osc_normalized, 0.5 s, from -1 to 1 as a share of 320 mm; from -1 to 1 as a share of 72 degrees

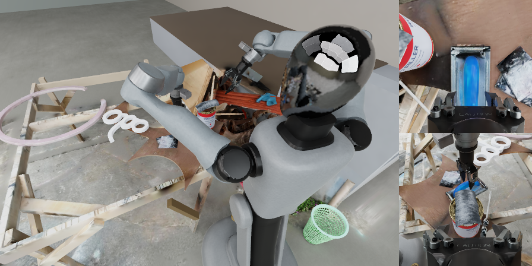R 541 9 232, 0 63 -78, 100 -1 0, 83. L 535 267 58, 0 0 -100, -54 84 0, 55. Camera -288 380 785, 68 -20 -70, -27 -96 0

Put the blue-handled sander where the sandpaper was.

[0.000, 0.000, 0.000, 0.000, 0.000, 0.000, -0.66, 0.003, 0.000, 0.123, 0.002, -0.001, -0.003, -0.10]
